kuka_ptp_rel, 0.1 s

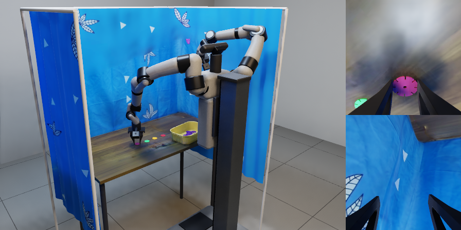R joints -148 58 -119 -106 -17 -34 -59, 362 -245 438, 49 -39 -78, 35 91 -24, 59. L joints -73 30 -110 -67 -93 -38 8, 385 244 17, 0 -1 -100, 58 81 -1, 30. Camera -1081 1152 824, 73 -59 -34, -63 -78 0

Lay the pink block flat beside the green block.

R: GRIP(60.1)
L: PTP_REL {A1 0.28, A2 0.04, A3 0.14, A4 0.49, A5 -0.35, A6 0.20, A7 0.98}
L: GRIP(45.9)
